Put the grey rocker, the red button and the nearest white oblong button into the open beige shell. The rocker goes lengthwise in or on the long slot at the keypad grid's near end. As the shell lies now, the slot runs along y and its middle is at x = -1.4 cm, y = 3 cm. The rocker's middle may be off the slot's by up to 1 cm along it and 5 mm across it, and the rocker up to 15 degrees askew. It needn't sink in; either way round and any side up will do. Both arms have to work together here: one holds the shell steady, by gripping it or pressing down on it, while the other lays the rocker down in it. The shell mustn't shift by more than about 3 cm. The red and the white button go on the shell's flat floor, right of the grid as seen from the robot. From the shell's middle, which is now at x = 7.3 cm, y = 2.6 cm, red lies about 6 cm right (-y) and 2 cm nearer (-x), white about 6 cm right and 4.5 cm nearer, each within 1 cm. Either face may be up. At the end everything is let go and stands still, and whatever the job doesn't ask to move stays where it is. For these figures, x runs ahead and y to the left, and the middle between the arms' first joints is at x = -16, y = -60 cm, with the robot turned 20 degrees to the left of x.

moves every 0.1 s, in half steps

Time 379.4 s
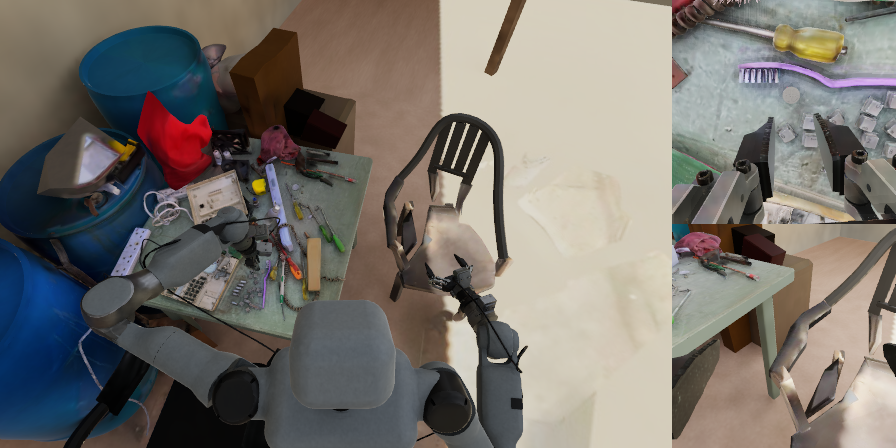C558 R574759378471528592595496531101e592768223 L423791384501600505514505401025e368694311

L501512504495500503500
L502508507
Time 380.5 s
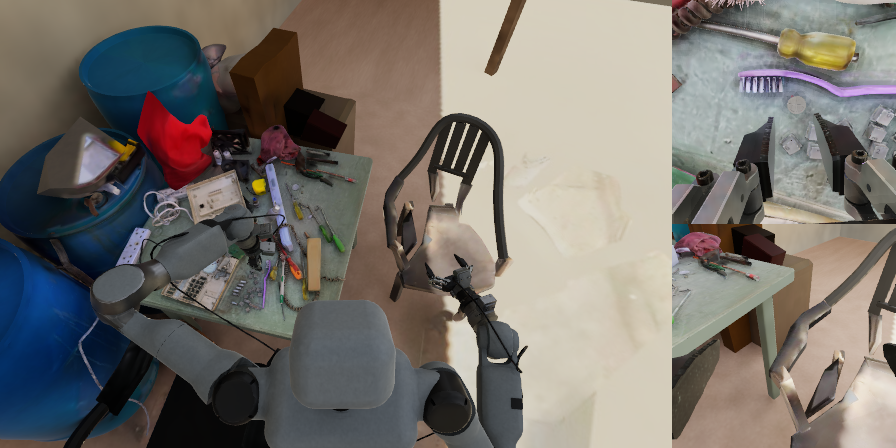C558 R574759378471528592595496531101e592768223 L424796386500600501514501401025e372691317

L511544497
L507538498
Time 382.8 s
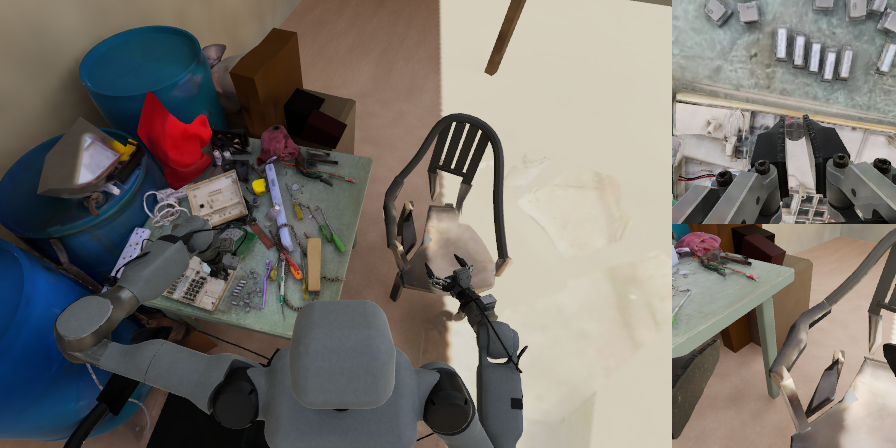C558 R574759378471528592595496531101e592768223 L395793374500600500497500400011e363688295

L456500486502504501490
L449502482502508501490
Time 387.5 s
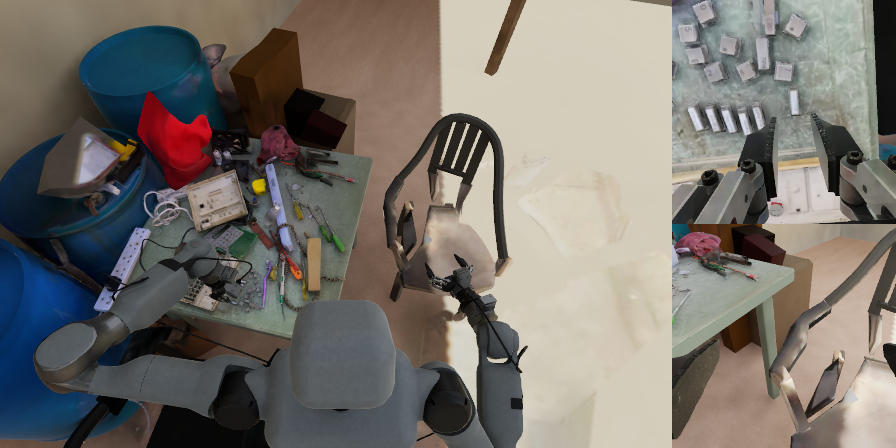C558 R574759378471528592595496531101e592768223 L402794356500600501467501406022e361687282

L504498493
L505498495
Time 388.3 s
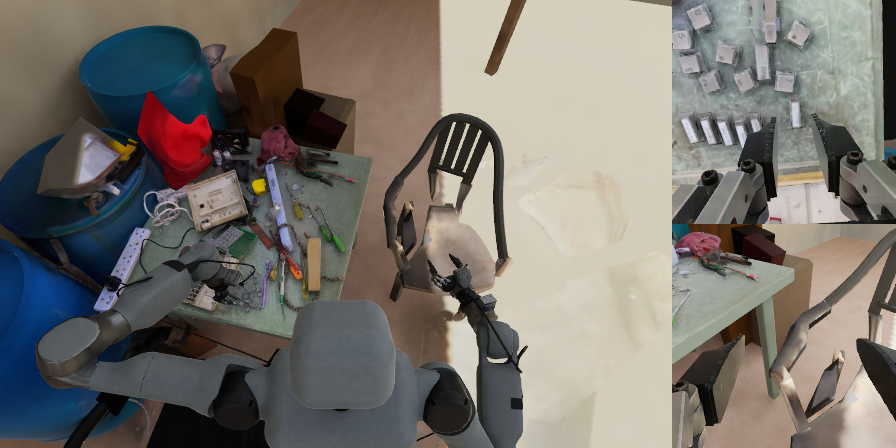C558 R575759378472527592595497530068e592767222 L404798355500600501469501405022e362686284

R500500500500500500460e528468489 L501536496
R499504498498500499460 L499522498
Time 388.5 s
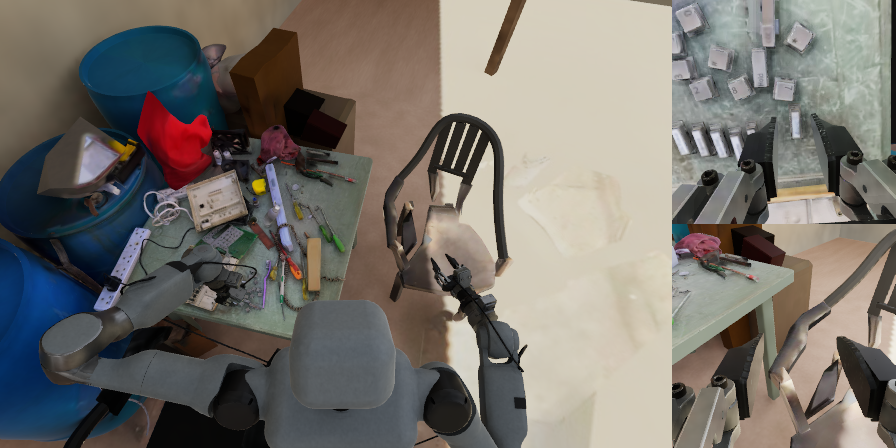C558 R575759378472527592595497530043e595764222 L404801355500600501469501405022e362686286

R500502500500500500460 L498512499
R498500499500500500465e514484495 L498504501500500500478
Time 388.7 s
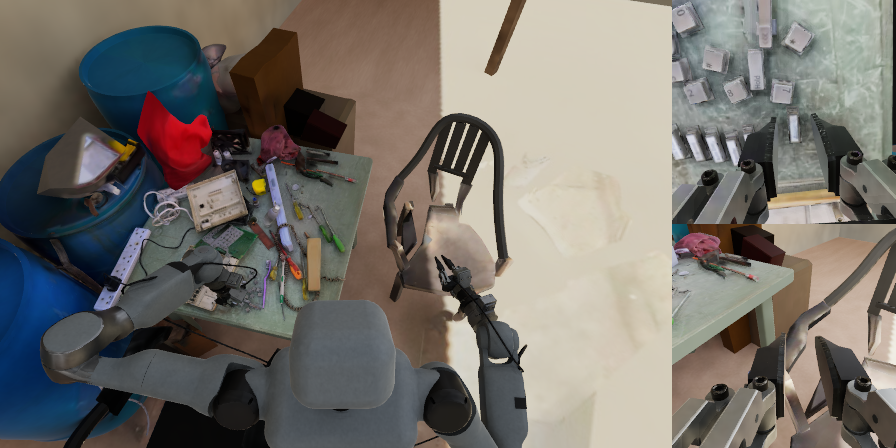C558 R575759378472527592595497530015e595763221 L404802355500600501469501405017e362686286

R500502500500500500478e514484495 L498502501500500500478
R499504498498498499492 L499500502500500500487
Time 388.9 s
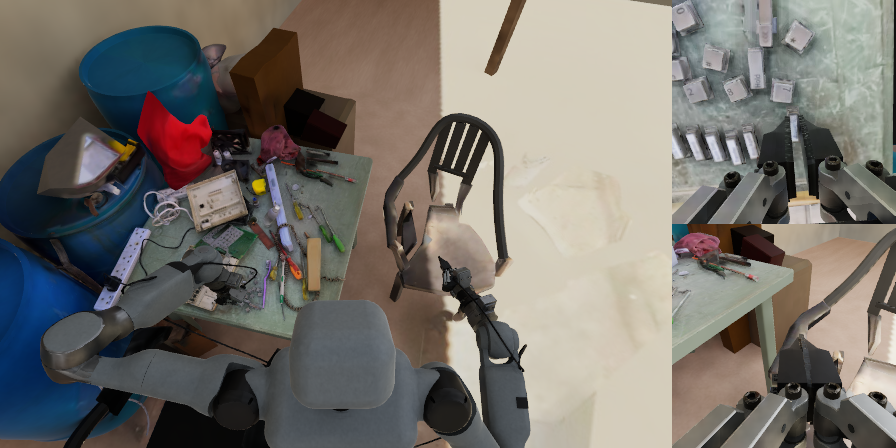C558 R574759378472527592595497530000e597762221 L404802355500600501469501405005e362686287

L499500502500500500495
L500500500500500500495
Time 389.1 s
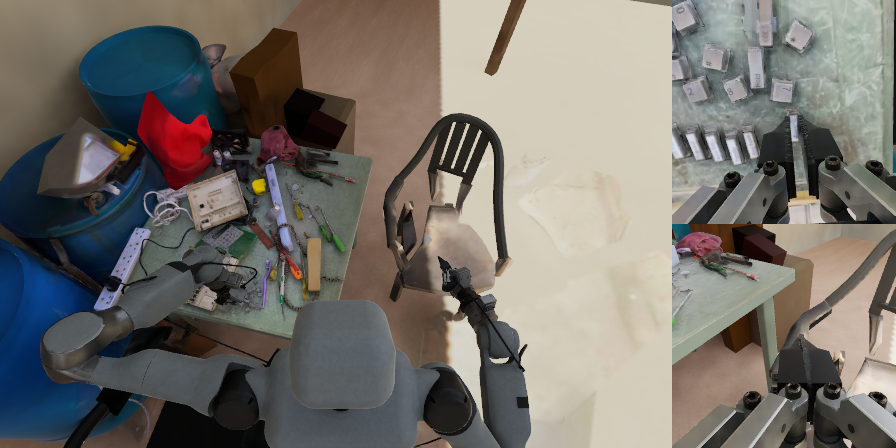C558 R574759378471528592595497531000e597762221 L404802355500600501469501405005e362686286

L500500500500500500495
R492502500 L498478501
R482502499500496500500 L498456501
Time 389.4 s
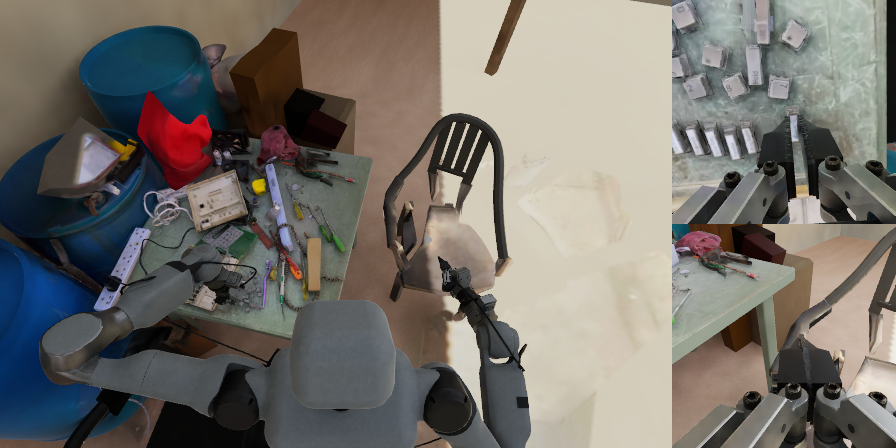C558 R574759378471528592595497531000e597762221 L403800354500600500469500405005e362686285

R461504498500492500500 L475452514502502499495
R449506498499490498500e532472503 L451460520502504499495
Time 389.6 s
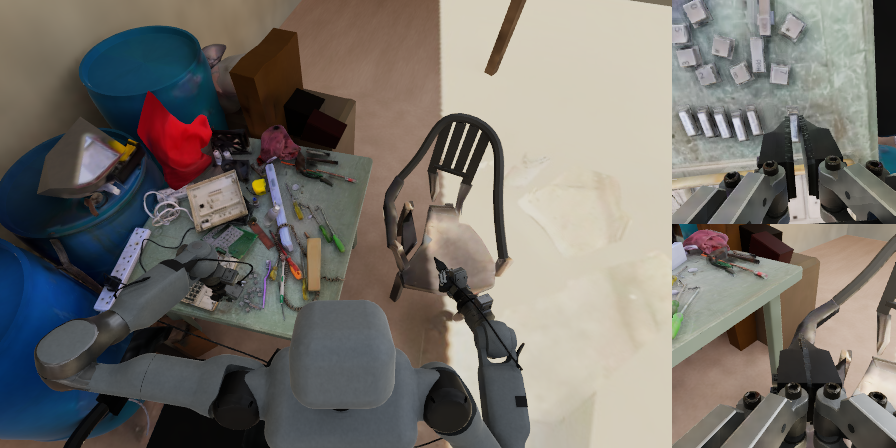C558 R570760378469528591594497534000e599761221 L401795355500600500467500405005e361687282

R457502499499492498500e535468501 L454476518
R448506494498488499500 L451490520502502501495e503488497
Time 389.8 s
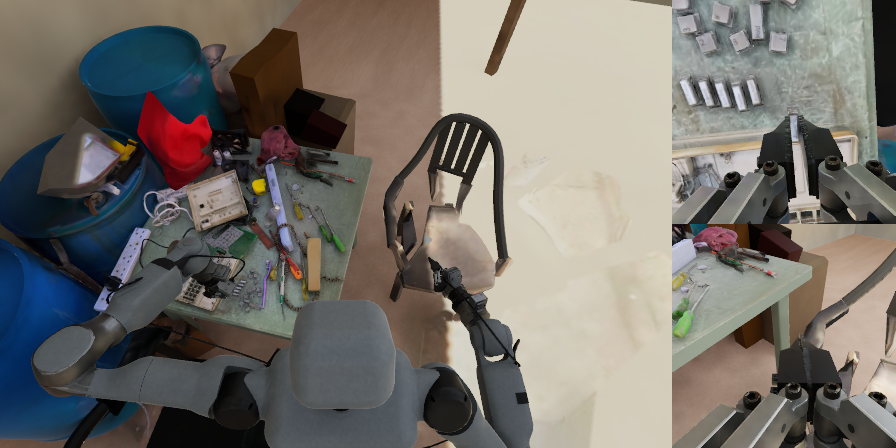C558 R566760378466529589593496537000e602758222 L396793357501600501467501406005e361688280

R435508495498486499500 L438498520e505482504
R435506497498488499500 L436498520499502502495
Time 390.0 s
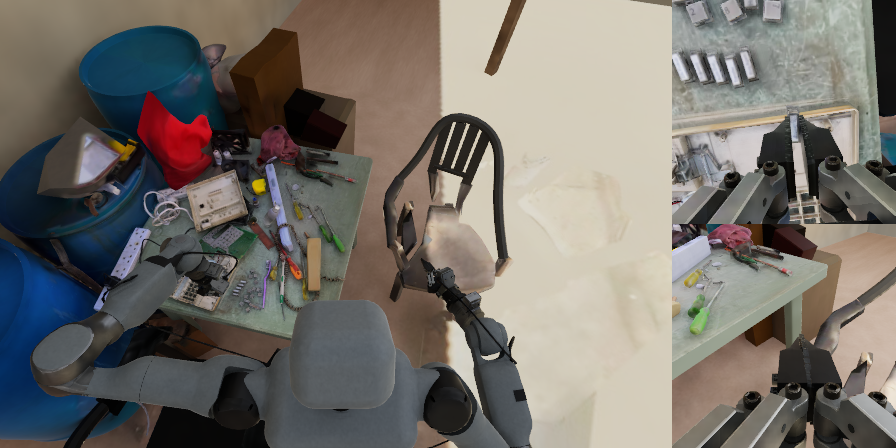C558 R559761377462530587591496541000e604757223 L390793359501600501465501406005e361686280

R435504497499488498500e536478520 L438506520
R437504497499486498500e541472524 L440514521500502500495
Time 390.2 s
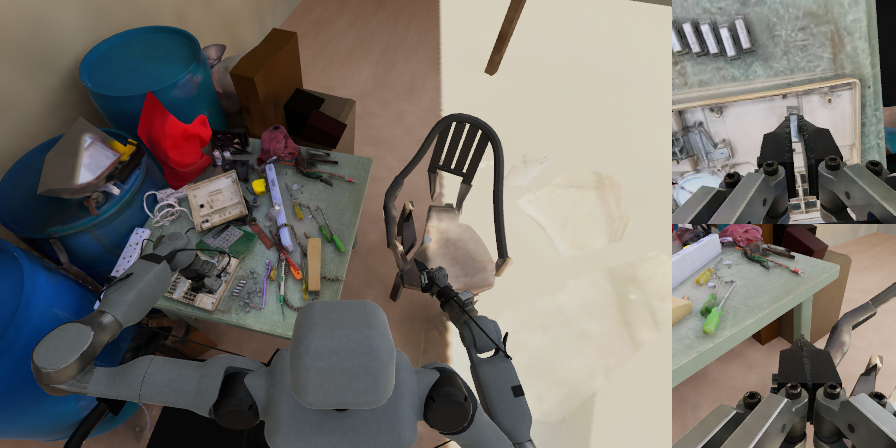C558 R554762377459531586589496545000e607755225 L385793361501600501464501407005e361686281

R452504495498490499500 L455512515
R464504496500492500500 L475516508499502502495e506486516
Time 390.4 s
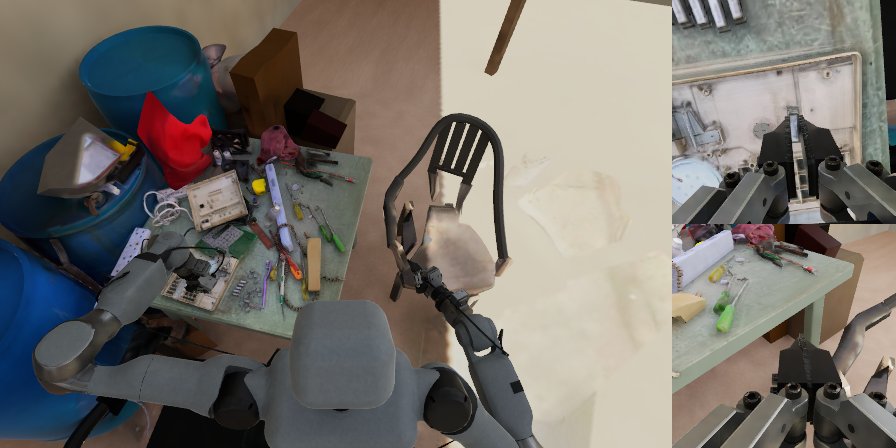C558 R549763376456532584588496547000e610754227 L381795363501600501464502407005e361685282

R462502496500492500500 L486522506e507486519
R463502498500492500500e528482520 L488526499
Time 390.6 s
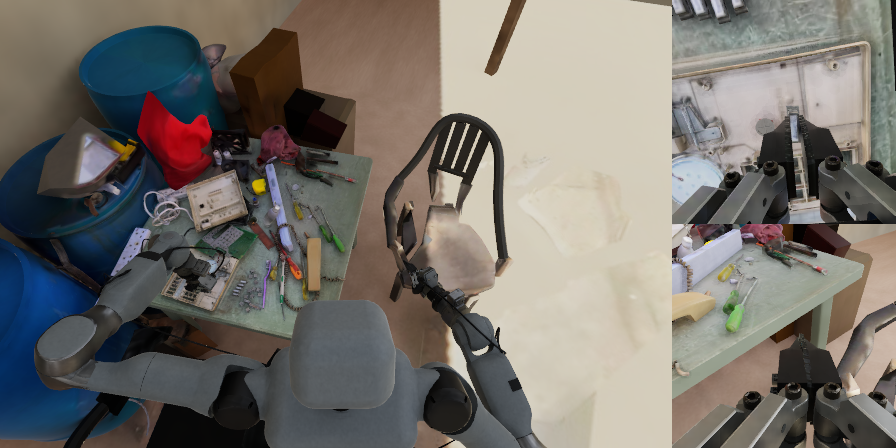C558 R546763376454532583587496550000e611753229 L380797363500600501463501407005e362684284

R469500500e528478520 L490522497
R474504497500496500500 L494514500
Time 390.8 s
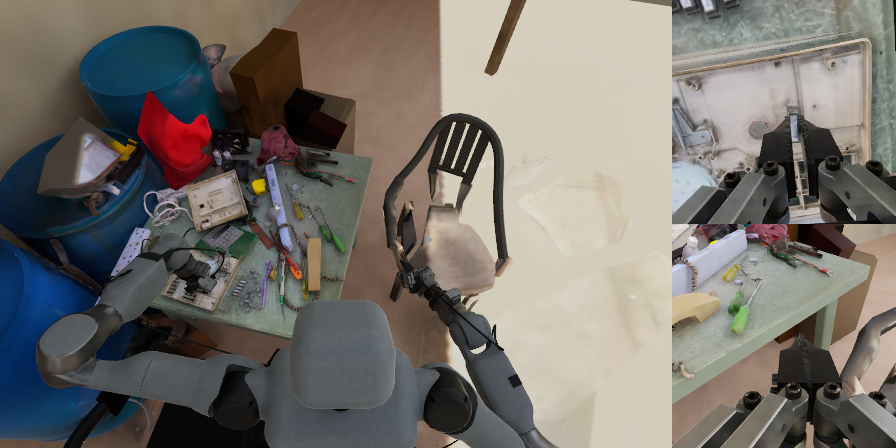C558 R543763376453532582586496551000e614751231 L379799363500600501463501407005e362684284

R478502496500496500500 L498508501
R484500498500496500500 L499506502
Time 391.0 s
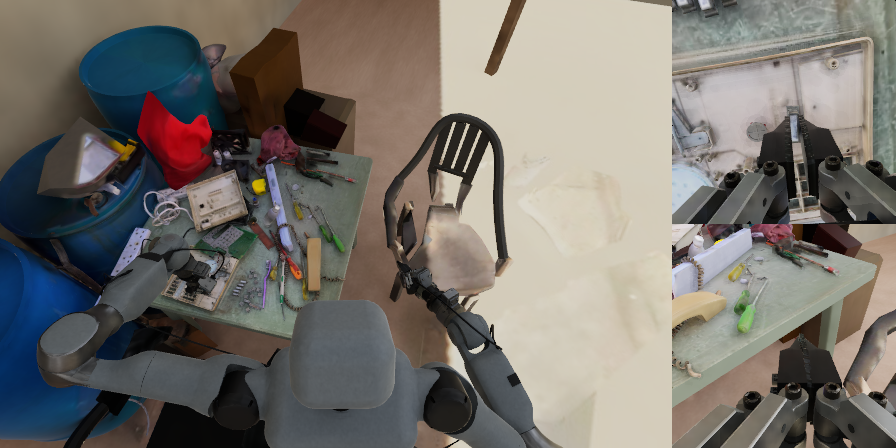C558 R542764376452532582585496552000e615751231 L379800363500600501463501407005e362684285

R485498500e517486513 L499506502
R485500500e517484513 L498506501
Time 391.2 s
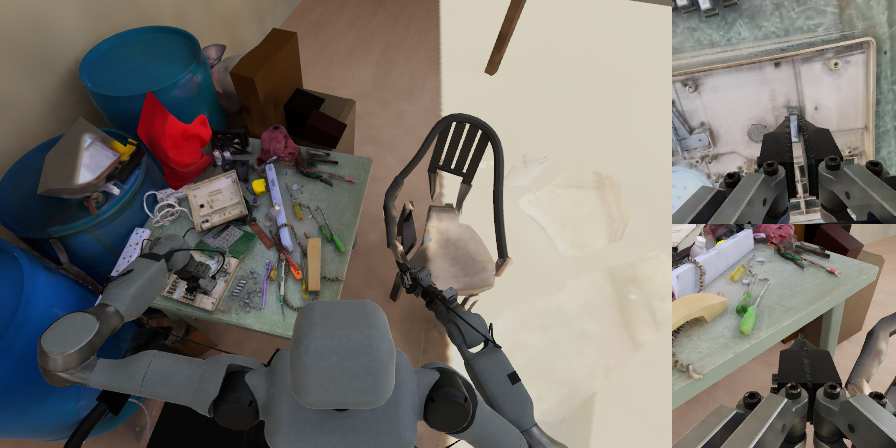C558 R541763376451532581585496552000e616750233 L379800363500600501463501407005e362684285

R486500496500496500500 L498506499
R486500496 L498506501
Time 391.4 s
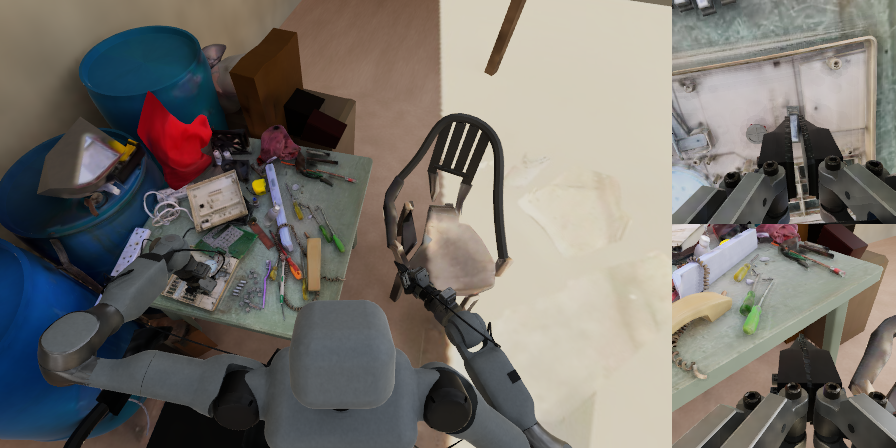C558 R539764376450532581584496554000e617749233 L379801363500600501463501407005e362684285

R490500499 L499506502
R494500500
